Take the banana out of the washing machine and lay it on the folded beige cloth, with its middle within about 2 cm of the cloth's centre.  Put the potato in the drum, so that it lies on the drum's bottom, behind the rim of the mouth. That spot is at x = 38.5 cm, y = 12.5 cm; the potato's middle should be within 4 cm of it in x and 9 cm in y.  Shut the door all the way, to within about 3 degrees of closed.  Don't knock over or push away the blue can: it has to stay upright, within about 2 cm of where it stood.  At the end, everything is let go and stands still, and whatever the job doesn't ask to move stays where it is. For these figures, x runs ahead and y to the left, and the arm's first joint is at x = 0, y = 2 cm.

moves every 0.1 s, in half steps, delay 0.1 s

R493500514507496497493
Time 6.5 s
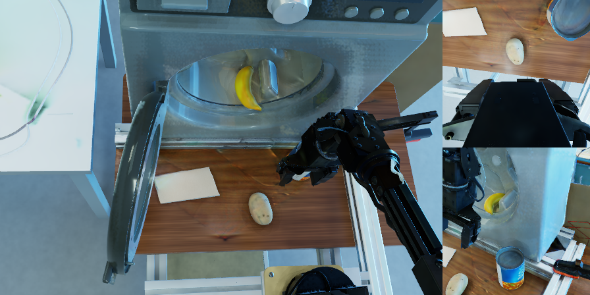C569 R551664300486598485402484489051

R485500533516494494493
R471502553527490492500
R464502567535488488500
R474500545523490491500
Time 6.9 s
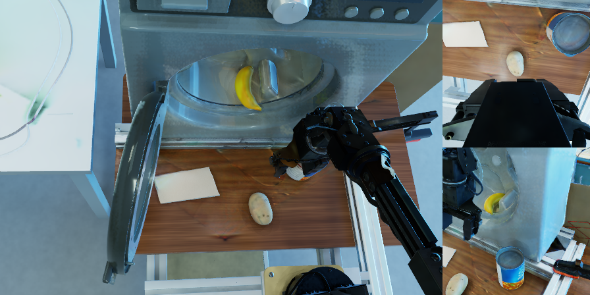C569 R548664306491599496402490483045

R471500546523492494500
R469500564533492491500
R471500550524492492500
R469500549523494494500
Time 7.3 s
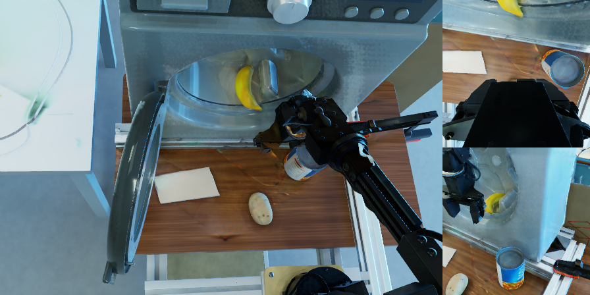C569 R543665316497599512403500477045

R463498565533496494500
R468500551525496495500
R471502546521496495500
R474502552524498497500
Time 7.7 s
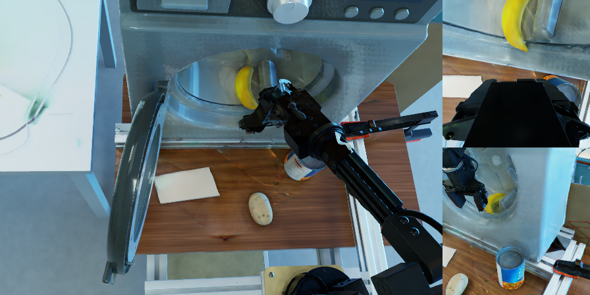C569 R538665325501596529403509476045

R474504550521496497500
R477504540517498497500
R483500529513498499500
R486504524506498502500
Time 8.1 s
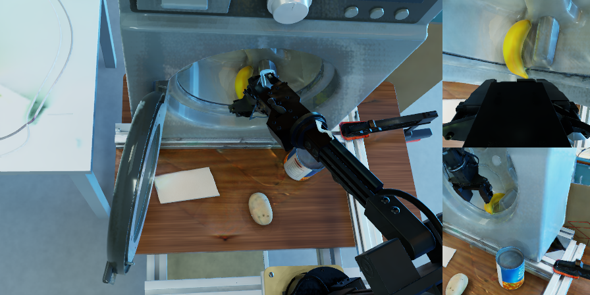C569 R535666333504592539404515477045

R490504525
R491506523
R497504522
R495502521504498501500
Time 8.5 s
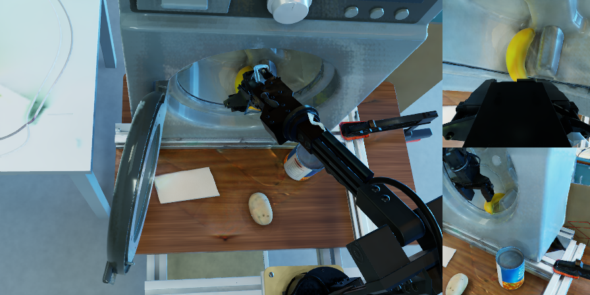C569 R534668336504591540404515476045

R495504521
R497504522
R496500517
R498498511
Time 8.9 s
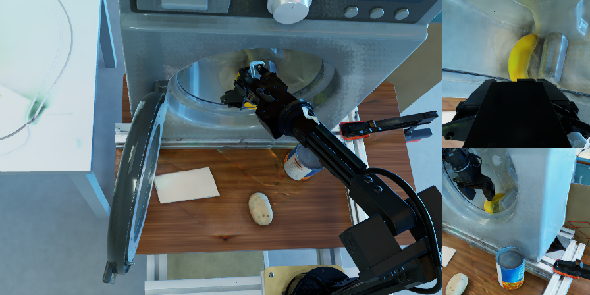C569 R532669338504591540404515476045

R499496509
R497498508
R499496509
R499496509
R498498506
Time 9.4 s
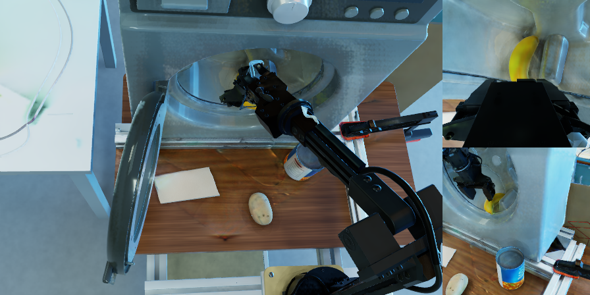C569 R532669339503591541404514475045

R499498504
hold
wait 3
R500514510
R502526516
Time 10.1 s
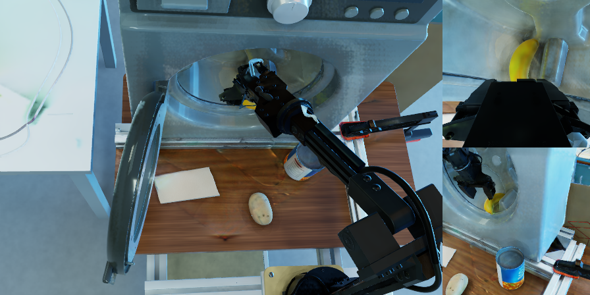C569 R532668339503591542404515475045

R504528515
R505518511
R503514507
R501514506
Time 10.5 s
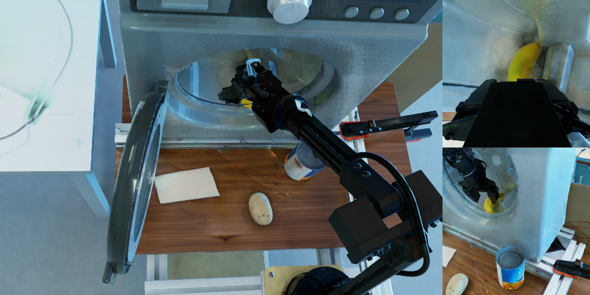C569 R532673342503591542405515474045

R503514507
R503514507
R503514507
R503514507
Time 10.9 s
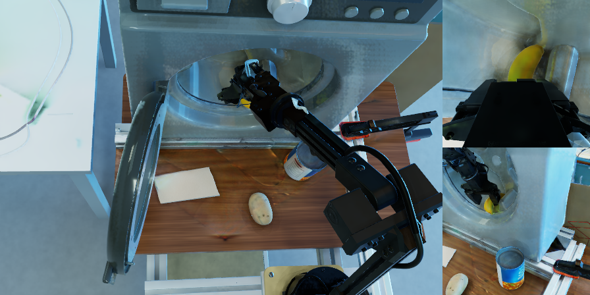C569 R532676344503591542405515473045

R502508504502504501460
R503504502502504501460
R500500500499502502470
R501502498499502502474
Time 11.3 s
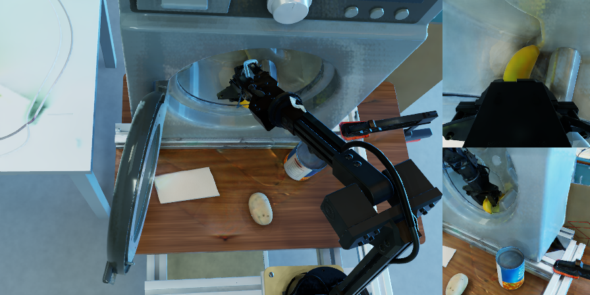C569 R532677345503590543405516474026

R501502498499504502474
R501502498499504502475
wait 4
R502482487500498500490
R502462475
R491456456502492504490
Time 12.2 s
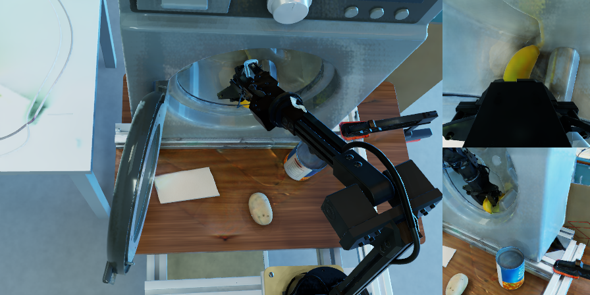C569 R533675344503590544405516475026

R479464438500486507490
R480474443501486506490
R473482440501482506490
R468488430500478507490
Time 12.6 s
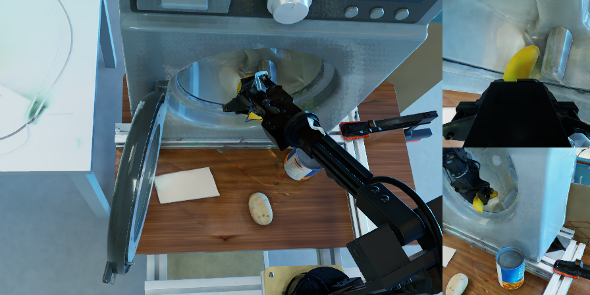C569 R533670336499590544405513472026

R467490427500476507490
R462498431500474507490
R456508434500472507490
R458512438500472507490
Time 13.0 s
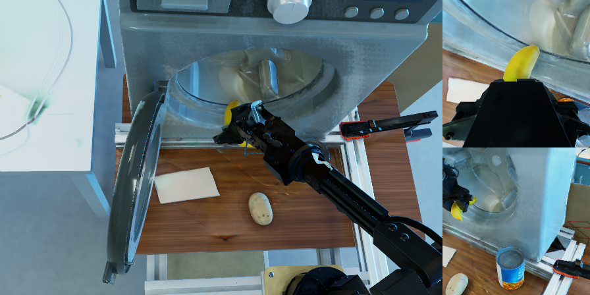C569 R527670321489591541410508457026

R455524445500472507490
R450534456500474507490
R450542459498474503490
R455554462497476501490
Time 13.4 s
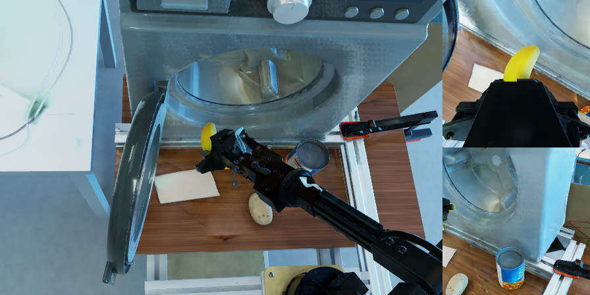C569 R519674313478589539417503445026

R458562469497478501490
R461564469496480499490
R475562476497486501490
R487558484497490501490
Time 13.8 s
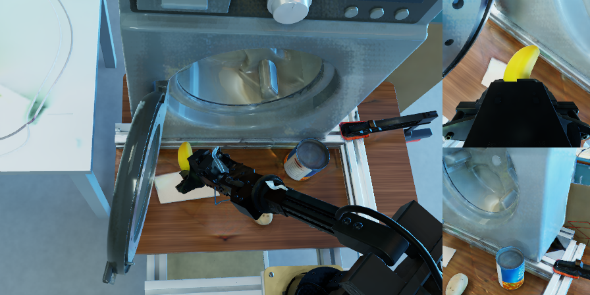C569 R510686308470589534425501434026

R493552488497494498490
R493540488498494499490
R493530488
R497526491
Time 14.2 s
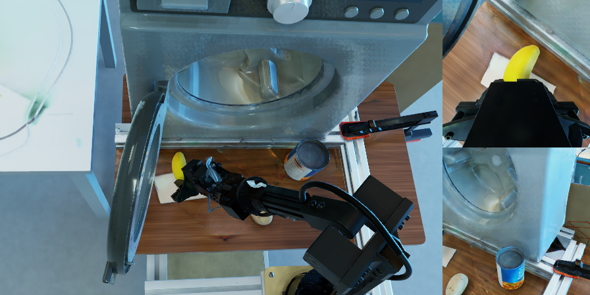C569 R509694307469589533427500431026

R497522493
R498520492
R498518492
R497516493
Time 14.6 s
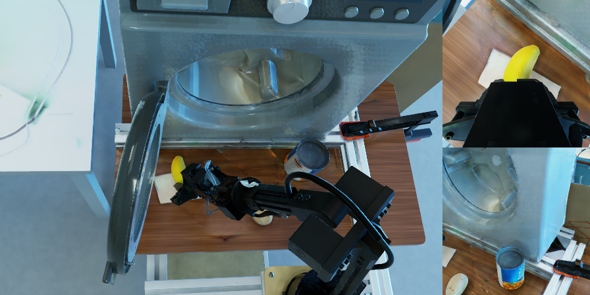C569 R509699306469589532427499431026

R497518493
R497514493
R496506495
R496502495
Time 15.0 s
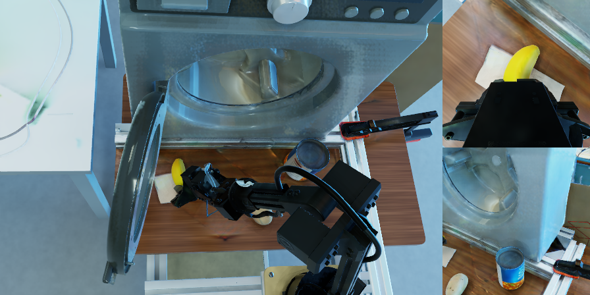C569 R509702306469590532427499431026

R496500495
R496502495
R496500495
R498500496
hold
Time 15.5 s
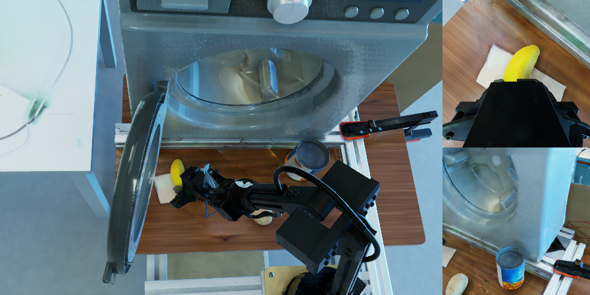C569 R509702306469590532428499431026

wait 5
R500500500500500500515
R500498500500500500515
R500498500500500500512
hold
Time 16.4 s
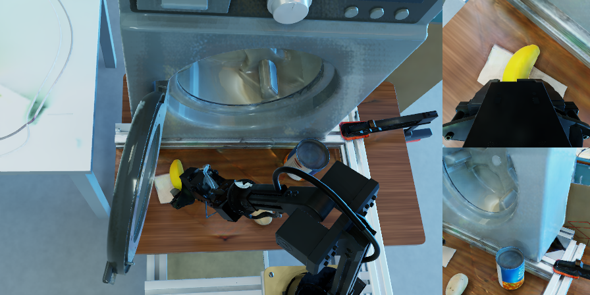C569 R508702305469590532428500430038

hold
hold
R502480497
R506460495
R523436491498504499512
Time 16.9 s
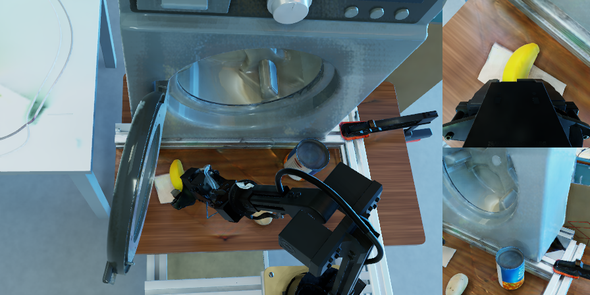C569 R509700305469590531428500430039

R538426487497510498512
R555450487495516497507
R567476487493522496500
R567492490491524496500
